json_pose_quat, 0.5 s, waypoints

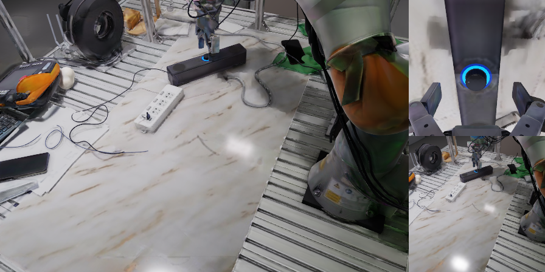R 585 -309 77, 6 8 -99, -79 61 0, 88. Camera 84 569 750, 35 -57 -74, -88 -47 -5
{"arm": {"position": [0.585, -0.309, 0.077], "rotation": [0.048, -0.440, 0.896, 0.023], "gripper": 0.088}}

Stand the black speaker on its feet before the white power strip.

{"arm": {"position": [0.579, -0.317, 0.084], "rotation": [0.273, -0.424, 0.853, 0.134], "gripper": 0.087}}
